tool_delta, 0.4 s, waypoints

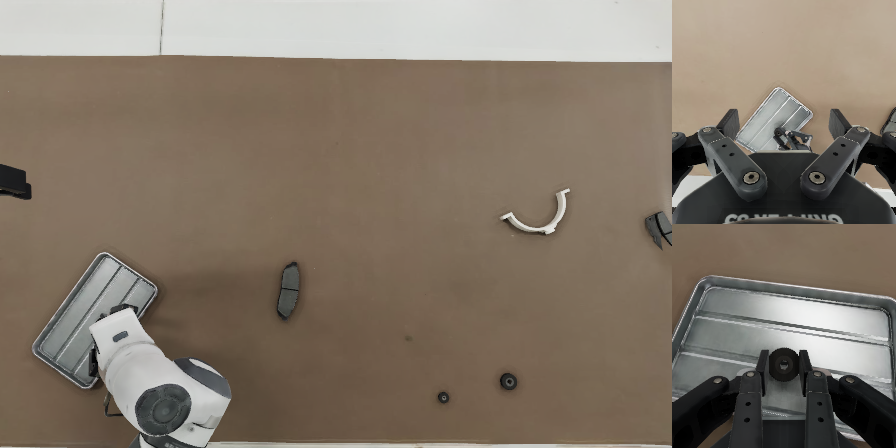R -437 852 -75, -64 73 25, 39 2 92, 30. L -446 566 118, 0 100 1, 99 0 11, 88. Camera 887, 1 99 14, 100 -1 0

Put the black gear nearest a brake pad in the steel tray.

R502507499499498500470
